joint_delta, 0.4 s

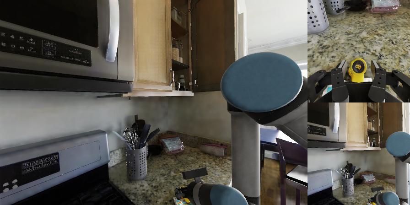R joints -170 -43 133 -230 -125 26, 521 86 42, 72 -46 -53, -54 -84 0, 48. Camera 259 546 460, 69 -72 -3, -73 -69 -3

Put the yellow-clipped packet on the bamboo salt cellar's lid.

R495509493497504496501
